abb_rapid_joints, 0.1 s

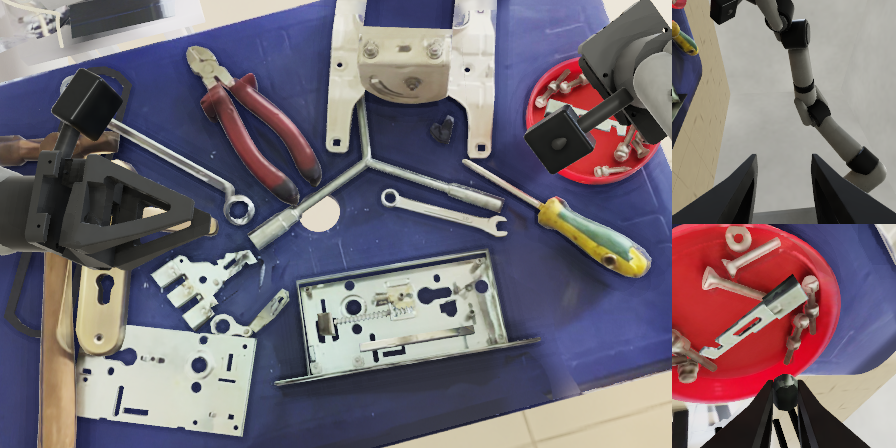R joints -43 28 -45 -70 -55 -10 -53, 613 -173 56, 42 2 -91, 69 64 34, 15. L joints -44 47 -47 -62 69 66 -96, 427 175 189, -1 -100 9, -1 9 100, 34. Camera 292 30 674, 26 7 -96, 5 -100 -6
T_ROB_R: MoveAbsJ [-43.0,28.5,-44.8,-70.0,-54.8,-9.6,-52.7], vmax, fine, tool0;
T_ROB_R: g_MoveTo 14.9;
T_ROB_L: MoveAbsJ [-44.1,47.4,-47.4,-62.3,69.5,66.2,-95.8], vmax, fine, tool0;
T_ROB_L: g_MoveTo 34.3;

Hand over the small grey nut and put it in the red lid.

T_ROB_R: MoveAbsJ [-42.5,26.6,-44.7,-67.0,-57.2,-9.9,-50.9], vmax, fine, tool0;
T_ROB_R: g_MoveTo 0.0;
T_ROB_L: MoveAbsJ [-43.2,47.9,-46.2,-63.4,69.2,67.0,-94.9], vmax, fine, tool0;
T_ROB_L: g_MoveTo 34.7;
